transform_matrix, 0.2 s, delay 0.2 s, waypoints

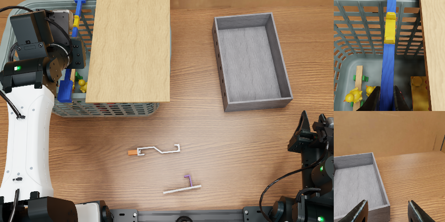R 237 -302 225, 96 -21 -18, -22 -98 0, 38. L 421 285 289, 71 -2 -71, -3 -100 0, 10. Camera 21 35 895, 34 3 -94, -2 -100 -4
right matrix: 0.172 -0.217 0.961 0.237 -0.040 -0.976 -0.213 -0.302 0.984 -0.002 -0.177 0.225; gripper: 0.038
left matrix: 0.708 -0.025 0.705 0.421 -0.015 -1.000 -0.021 0.285 0.706 0.004 -0.708 0.289; gripper: 0.010

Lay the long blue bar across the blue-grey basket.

right matrix: 0.168 -0.220 0.961 0.237 -0.035 -0.976 -0.217 -0.302 0.985 0.003 -0.172 0.225; gripper: 0.039
left matrix: 0.704 -0.024 0.710 0.423 -0.014 -1.000 -0.020 0.284 0.710 0.004 -0.704 0.273; gripper: 0.000
